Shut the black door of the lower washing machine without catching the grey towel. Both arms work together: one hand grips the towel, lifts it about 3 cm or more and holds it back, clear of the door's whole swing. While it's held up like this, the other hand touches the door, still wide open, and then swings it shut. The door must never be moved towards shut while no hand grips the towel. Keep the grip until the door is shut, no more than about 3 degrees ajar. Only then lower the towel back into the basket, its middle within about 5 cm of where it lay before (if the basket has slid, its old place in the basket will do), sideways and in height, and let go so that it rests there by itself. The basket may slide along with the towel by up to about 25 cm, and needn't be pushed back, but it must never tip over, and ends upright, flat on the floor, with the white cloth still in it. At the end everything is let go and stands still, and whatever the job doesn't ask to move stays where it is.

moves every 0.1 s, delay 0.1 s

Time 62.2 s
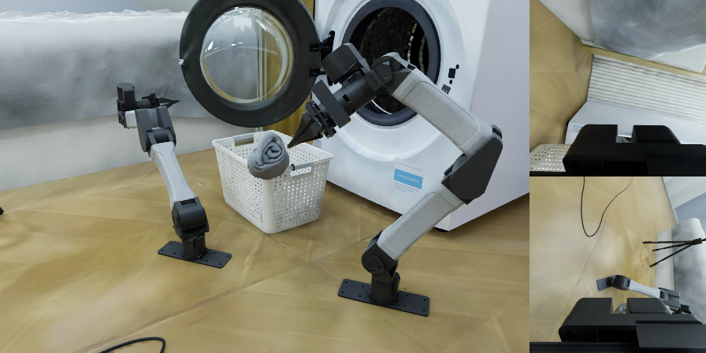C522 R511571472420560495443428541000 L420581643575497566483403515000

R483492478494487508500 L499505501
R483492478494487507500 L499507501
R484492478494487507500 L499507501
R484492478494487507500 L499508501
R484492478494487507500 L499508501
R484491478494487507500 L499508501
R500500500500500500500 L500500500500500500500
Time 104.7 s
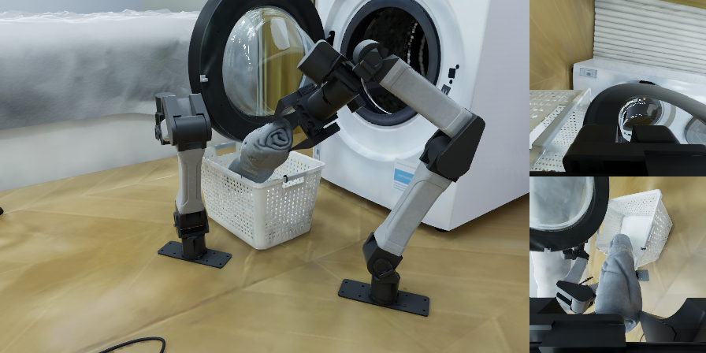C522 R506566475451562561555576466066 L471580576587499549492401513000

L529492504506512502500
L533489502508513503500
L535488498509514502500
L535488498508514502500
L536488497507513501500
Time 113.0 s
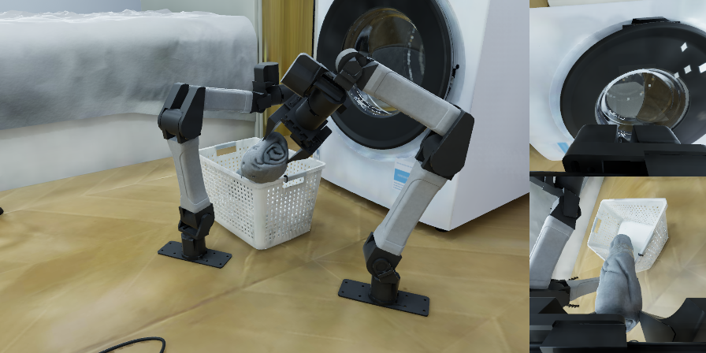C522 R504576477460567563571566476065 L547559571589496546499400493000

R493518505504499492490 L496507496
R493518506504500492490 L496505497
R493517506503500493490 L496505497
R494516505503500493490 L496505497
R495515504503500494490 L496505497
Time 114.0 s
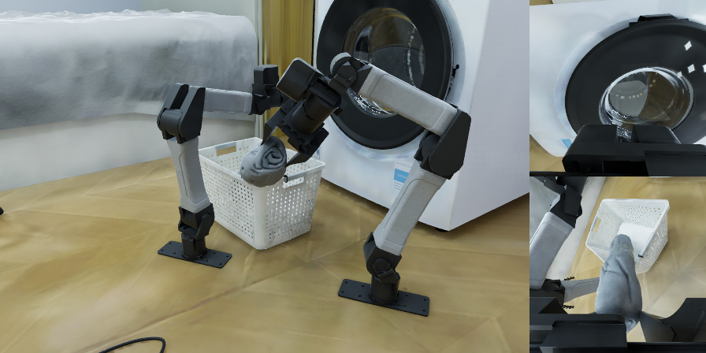C522 R503577478461567564573564478065 L547561570589498545500400494000

R496514504502500494490 L498499499
R496514504502500494490
R496514503502500494490
R496514503502501494490
R497512503501501495490
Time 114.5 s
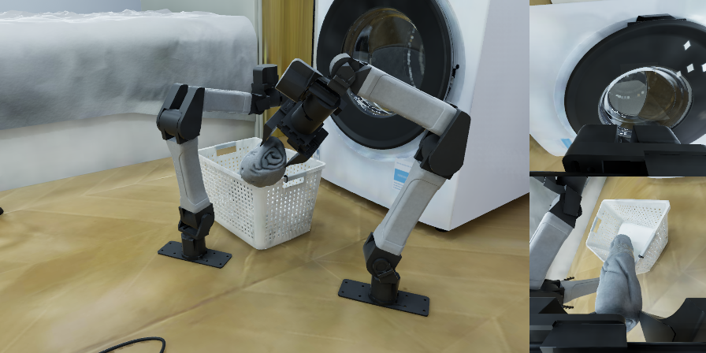C522 R502578478461566564574564479065 L547561570590497544500400494000

R498512503501501495490
R499511502501501495490
R499511502501500495490
R499511502501500495490
R499511502501501495490
R499511501501500495490
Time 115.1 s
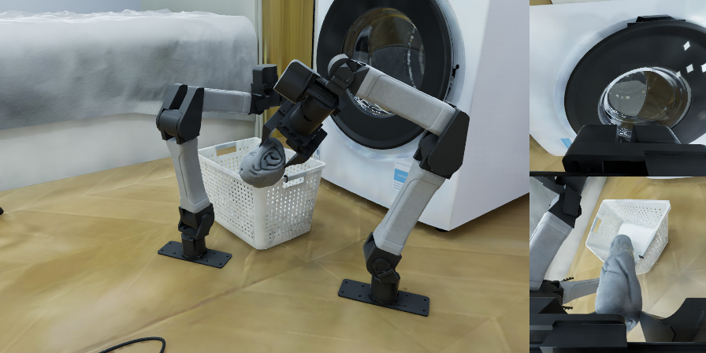C522 R502578478462566564574563479065 L546561570590497544500400495000

R499510502501500495490
R499510502501501495490
R499511502501501495490
R499510502501501495490
R499510502501501496490
R499510502501501496490
R500510502501501496514
R500510502500501496509
R499510502500501496509
R501512501500500494500
R505515500500500492500
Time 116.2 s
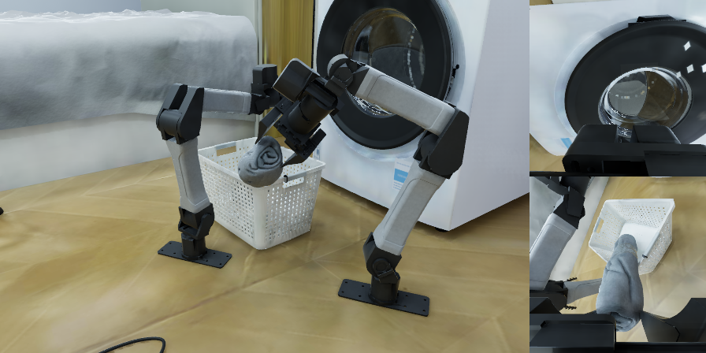C522 R500577479460564565572566479074 L546561570590497544500400495000

R506516500500500492500
R506516500500500491500
R508513497500500492500
R510510493500500492500
R510506485500498494500
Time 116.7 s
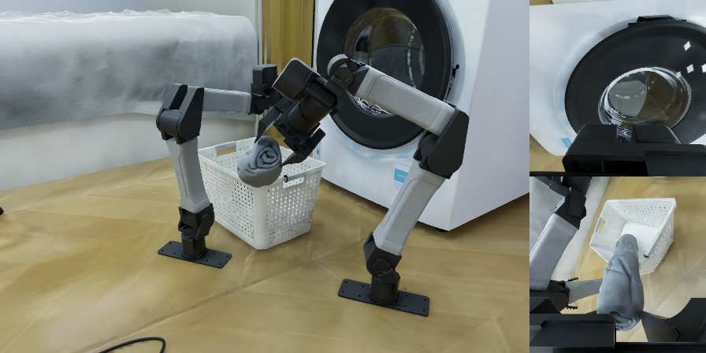C522 R500577479459563566572567480074 L546561570590497544500400495000

R510503479499496496500
R512505482499497495500
R517508486499498494500
R520510488499498494500
R522510488499498494500
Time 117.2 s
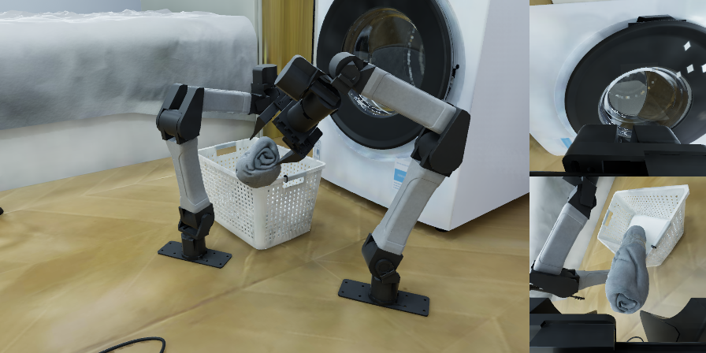C522 R497573471450560562568572485074 L546561570590497544500400495000

R523511490499498493500
R521514493500498492500
R520517494500498490500
R519518493500498490500
R519519492500498490500
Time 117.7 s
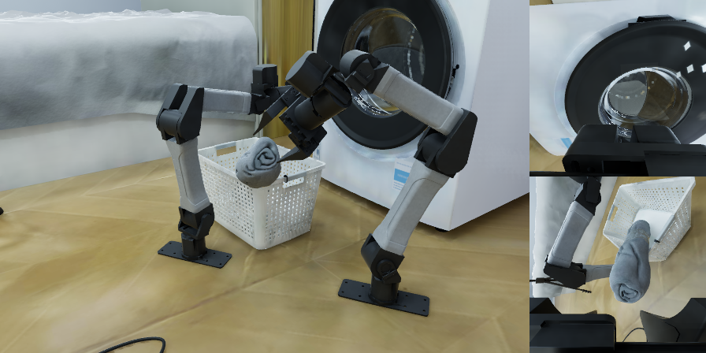C522 R499569467444557560564576488074 L546561570590497544500400495000

R518520494500499490500
R518522498501500489500
R518523501501501488500
R517525502501501487500
R517526501501501486500
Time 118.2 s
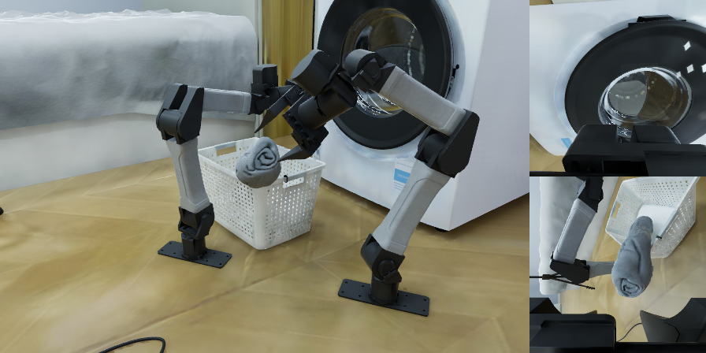C522 R499568466441556558561578488074 L546561570590497544500400495000

R516526501501500486500
R517526501501500486500
R517526501501500486500
R517526501501500486500
R517526501501500486500
R517526501501500486500
R516524501501500487500
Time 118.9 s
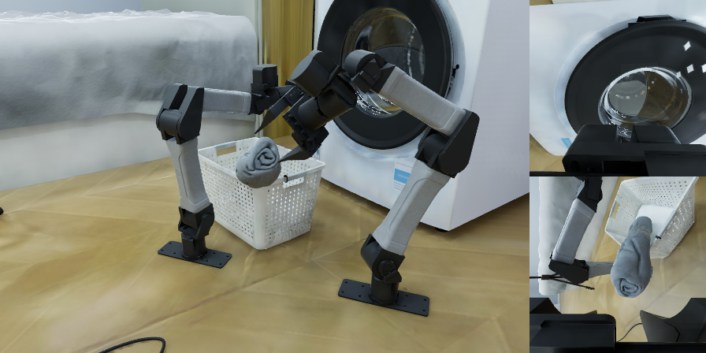C522 R500570466442557559563577488074 L546561570590497544500400495000

R514519501501500489500
R511513500501500491500
R510510500501500493500
R509509500501500494500
R508509501501500494500
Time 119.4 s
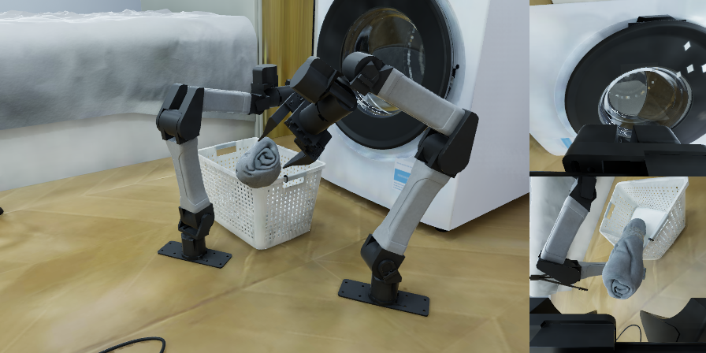C522 R502572466445559559567574488074 L546561570590497544500400495000

R508508501501500494500
R508508501501500494500
R508508501501500494500
R508508501501500494500
R508508501501500494500
R506507501501500495500
R504505501500500497500
R501503500
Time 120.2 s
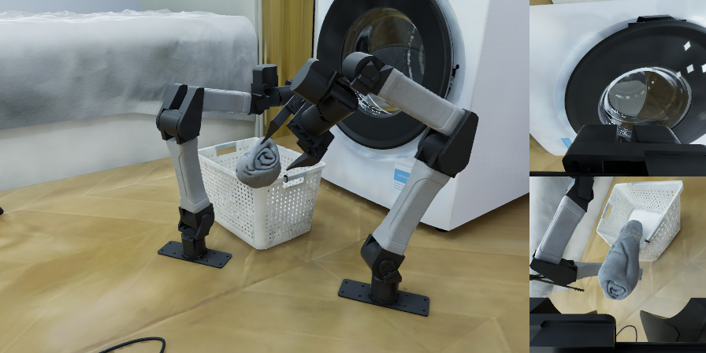C522 R504574466447561559570571489074 L546561570590497544500400495000

hold
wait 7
L500500500500500500540
L500500500500500500540
L500500500500500500540
L500500500500500500540
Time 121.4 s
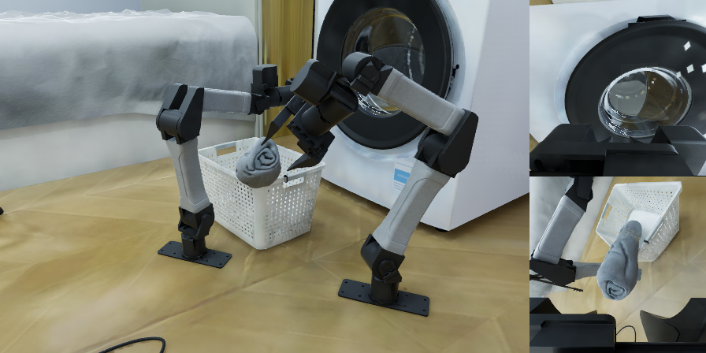C522 R504574466448561559570571489074 L546561570590497544500400495038

L500500501500500500527
L500500500500500500517
hold
hold
hold
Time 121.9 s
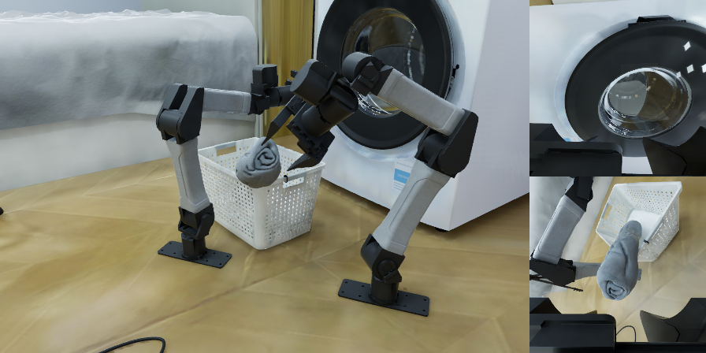C522 R504574466448561559570571489074 L546561570589497545500400495075

hold
hold
hold
hold
hold
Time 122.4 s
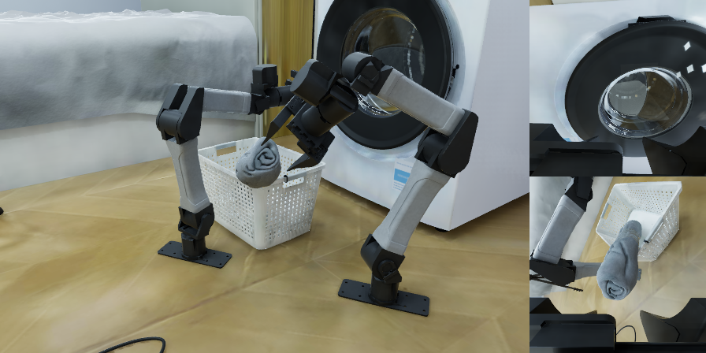C522 R504574466448561559570571489074 L546561570589497545500400495074

hold
hold
hold
hold
hold
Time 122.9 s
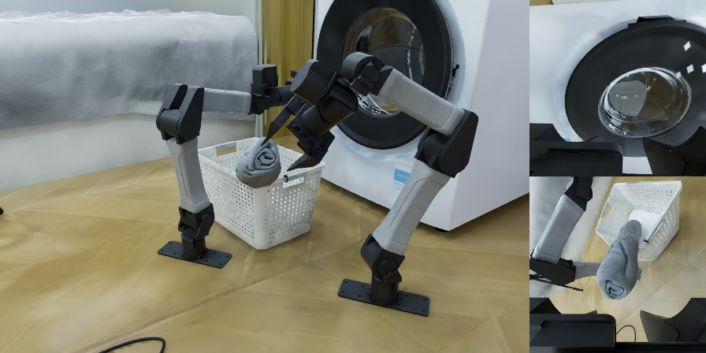C522 R504574466448562559570571488074 L546561570589498545500400495074

done
